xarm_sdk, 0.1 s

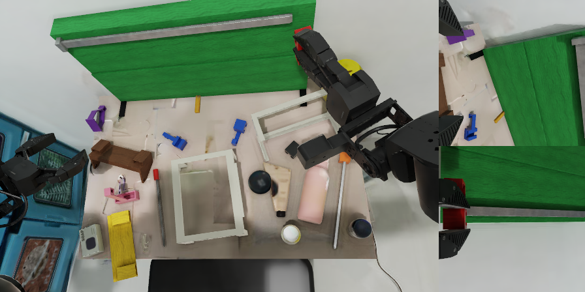R 516 -246 334, 87 48 -7, 8 1 100, 31. L 398 324 182, 75 -35 -56, -42 -91 0, 108. Camera 150 -205 829, 32 21 -93, 3 -98 -21
right.set_servo_cartesian([516.0, -246.2, 333.7, 94.3, -1.5, 118.7])
right.set_gripper_position(242)
left.set_servo_cartesian([397.5, 323.6, 181.7, -179.9, -56.3, -25.1])
left.set_gripper_position(850)

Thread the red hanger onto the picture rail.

right.set_servo_cartesian([564.3, -245.7, 317.1, 91.3, -0.7, 109.1])
right.set_gripper_position(0)
left.set_servo_cartesian([397.5, 323.6, 181.6, -180.0, -56.3, -25.1])
